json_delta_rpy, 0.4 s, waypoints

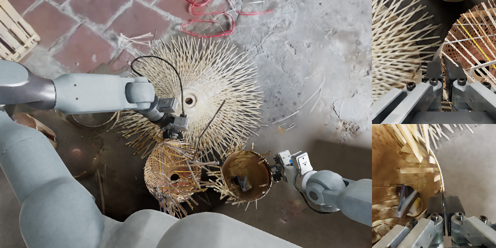R 388 -164 178, 25 34 -91, 70 -71 -7, 3. L 348 178 223, -7 -50 -87, -97 -18 18, 4. Camera 96 63 1187, 31 13 -94, 37 -93 0

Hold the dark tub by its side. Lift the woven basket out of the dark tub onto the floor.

{"right": {"position": {"x": -5.4, "y": -2.5, "z": -12.7}, "rotation": {"roll": -0.2, "pitch": -0.5, "yaw": 0.6}, "grip": 0.00}, "left": {"position": {"x": -0.1, "y": 0.1, "z": 0.3}, "rotation": {"roll": 0.5, "pitch": 0.3, "yaw": 0.0}, "grip": 0.00}}
